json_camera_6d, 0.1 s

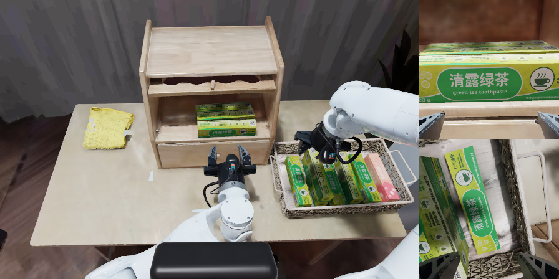R 301 43 846, -6 48 87, -98 -21 5, 45. L 56 29 864, -3 -67 74, 100 -3 2, 70. Camera 910, 0 -58 -81
{"right": {"position": [0.301, 0.043, 0.846], "rotation": [-0.208, 0.850, -0.483, -0.977, -0.208, 0.053], "gripper": 0.045}, "left": {"position": [0.056, 0.029, 0.864], "rotation": [-0.008, -0.740, -0.672, 1.000, -0.025, 0.015], "gripper": 0.070}}

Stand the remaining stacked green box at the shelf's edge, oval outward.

{"right": {"position": [0.348, 0.069, 0.885], "rotation": [0.010, 0.863, -0.505, -1.000, -0.001, -0.021], "gripper": 0.045}, "left": {"position": [0.061, 0.029, 0.866], "rotation": [-0.006, -0.739, -0.673, 0.999, -0.029, 0.022], "gripper": 0.070}}
